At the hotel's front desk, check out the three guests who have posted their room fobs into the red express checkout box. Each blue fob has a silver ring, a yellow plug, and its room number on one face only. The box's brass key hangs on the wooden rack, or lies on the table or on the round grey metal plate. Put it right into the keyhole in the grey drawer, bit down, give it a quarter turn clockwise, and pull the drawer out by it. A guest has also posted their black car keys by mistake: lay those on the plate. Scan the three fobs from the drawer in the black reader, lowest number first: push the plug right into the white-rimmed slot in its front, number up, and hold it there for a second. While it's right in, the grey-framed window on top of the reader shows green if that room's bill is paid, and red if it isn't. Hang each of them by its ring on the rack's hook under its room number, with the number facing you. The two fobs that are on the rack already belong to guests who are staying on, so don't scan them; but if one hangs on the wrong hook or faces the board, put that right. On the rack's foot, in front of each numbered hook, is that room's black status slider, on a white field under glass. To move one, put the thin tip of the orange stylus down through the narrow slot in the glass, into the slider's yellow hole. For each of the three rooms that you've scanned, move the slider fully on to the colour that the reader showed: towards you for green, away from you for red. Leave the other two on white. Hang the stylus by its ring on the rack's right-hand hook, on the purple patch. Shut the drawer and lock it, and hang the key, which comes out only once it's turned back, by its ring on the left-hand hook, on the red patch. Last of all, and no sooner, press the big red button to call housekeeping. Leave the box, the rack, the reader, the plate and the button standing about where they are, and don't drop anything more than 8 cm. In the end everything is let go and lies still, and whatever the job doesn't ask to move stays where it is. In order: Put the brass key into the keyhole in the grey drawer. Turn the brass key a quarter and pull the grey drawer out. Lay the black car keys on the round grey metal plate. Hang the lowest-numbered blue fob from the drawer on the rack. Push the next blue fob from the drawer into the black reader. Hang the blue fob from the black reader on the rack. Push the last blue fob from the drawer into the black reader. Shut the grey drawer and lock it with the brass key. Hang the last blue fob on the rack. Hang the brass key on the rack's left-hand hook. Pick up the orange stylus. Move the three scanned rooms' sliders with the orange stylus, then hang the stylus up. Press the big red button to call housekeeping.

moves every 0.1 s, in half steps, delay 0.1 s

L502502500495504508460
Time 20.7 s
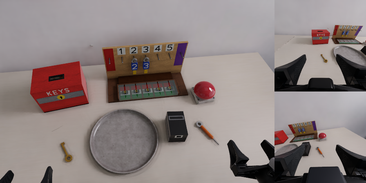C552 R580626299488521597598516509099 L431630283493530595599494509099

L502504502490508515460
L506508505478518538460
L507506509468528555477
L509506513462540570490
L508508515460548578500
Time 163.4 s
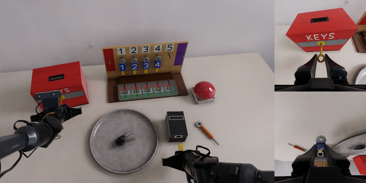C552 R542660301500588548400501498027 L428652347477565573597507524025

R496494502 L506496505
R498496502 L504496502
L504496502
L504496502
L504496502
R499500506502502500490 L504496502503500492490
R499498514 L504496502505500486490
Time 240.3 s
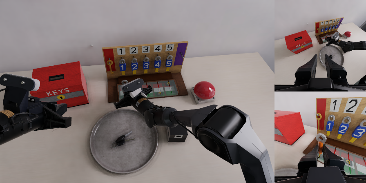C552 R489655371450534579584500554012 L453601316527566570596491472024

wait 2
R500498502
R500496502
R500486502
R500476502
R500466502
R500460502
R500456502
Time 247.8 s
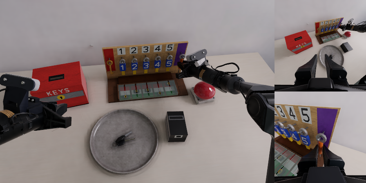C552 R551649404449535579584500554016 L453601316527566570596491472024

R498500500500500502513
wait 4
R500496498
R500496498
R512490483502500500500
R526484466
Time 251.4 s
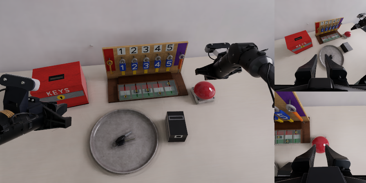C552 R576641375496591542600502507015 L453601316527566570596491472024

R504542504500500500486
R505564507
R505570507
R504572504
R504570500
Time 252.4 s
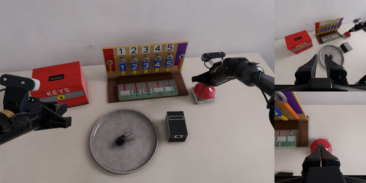C552 R576653378495586550600501508000 L453601316527566570596491472024

R506610464482502500500
R506610460480502500500
R507602454476502499500
R507596450472502499500
R510594447470502499500
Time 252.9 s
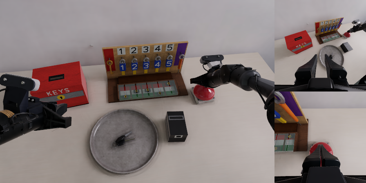C552 R575656381494583556600502508000 L453601316527566570596491472024

R510594445470502499500
R510594445470502499500
R510594445468502497500
R510594445468502497500
R510592445468502499500
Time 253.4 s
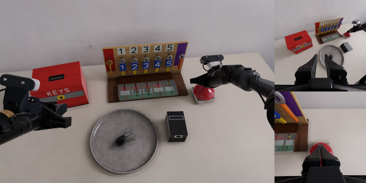C552 R575656381494582556600501508000 L453601316527566570596491472024

R510594445468502499500
R510594445468502497500
R510600443468502497500
R510608441468502499500
R510614441468502499500
R510618439468502499500
R511614437466502498500
R511612435464502498500
R511610433462502496500
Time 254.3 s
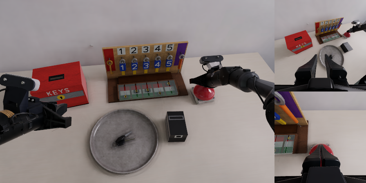C552 R575657382494581559600501508000 L453601316527566570596491472024

R511610431462502496500
R511610431462502498500
R511610431462502498500
R511610431462502498500
R511610431462502498500
R511610431462502498500
R511610431462502498500
R511600435462502498500
R510590439462502498500
R510574447462502498500
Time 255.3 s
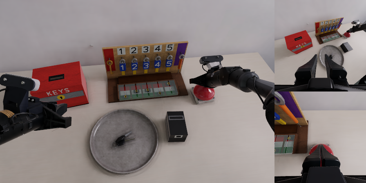C552 R575657382494581559600501508000 L453601316527566570596491472024

R507556452462502498500
R506540462466502498500
R505526472470502497500
R504518478472502497500
R503506488478502500500
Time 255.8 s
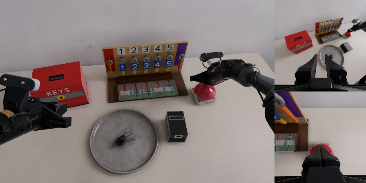C552 R575655381495587549600501508000 L453601316527566570596491472024

R505486494484502500500
R504466502490502499500
R502464502494502499500
R504470498
R505486494
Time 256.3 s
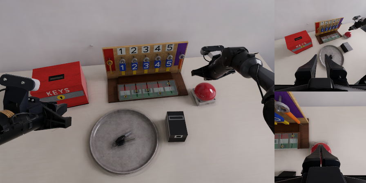C552 R575648381495590543600501508000 L453601316527566570596491472024

R504494496
hold
hold
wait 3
R502486496500500500540
R501468490500500500540
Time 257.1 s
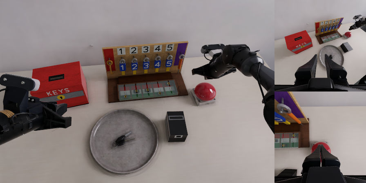C552 R575647380495591542600501508012 L453601316527566570596491472024

R502432480500500500538
R501402472500500500519
R501408474500500500506
R502428478
R501466486
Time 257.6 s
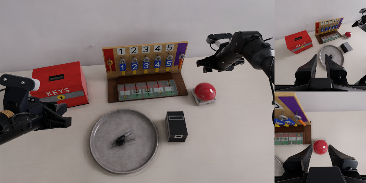C552 R576630377495590543600501508050 L453601316527566570596491472024

R501490492
hold
hold
hold
hold
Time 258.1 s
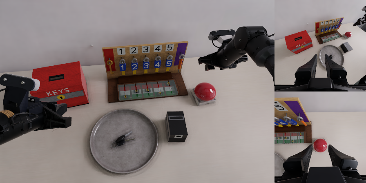C552 R576629376496590542600501508050 L453601316527566570596491472024

hold
hold
hold
hold
hold
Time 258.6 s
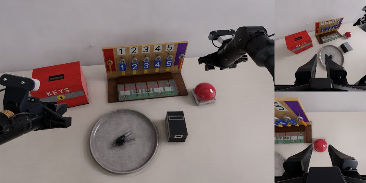C552 R576628376496590542600501508050 L453601316527566570596491472024

hold
hold
hold
hold
hold
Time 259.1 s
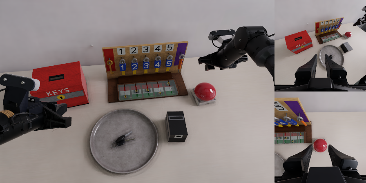C552 R576628376496590542600501508050 L453601316527566570596491472024

done
